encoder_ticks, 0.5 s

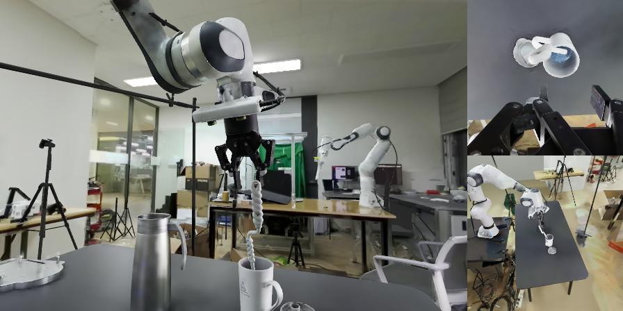R joints -13 4 0 -125 -2 141 -11, 581 -134 322, 20 -7 -98, 3 100 -6, 52. Camera 92 -317 344, 91 41 8, 41 -91 1
1904,2089,2048,627,2029,3647,1920,52

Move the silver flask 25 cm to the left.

1945,2008,2076,663,2008,3489,1992,52
